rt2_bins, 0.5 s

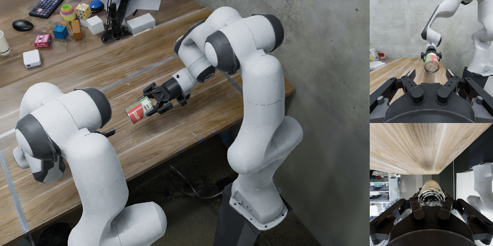R 448 -60 175, -1 98 -19, -100 -1 1, 62. L 452 91 182, -1 -100 -9, -100 1 0, 85. Camera -365 275 1264, 49 -32 -81, -54 -84 0

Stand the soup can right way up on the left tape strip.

0 130 156 129 161 128 128 189 128 120 127 115 129 127 0
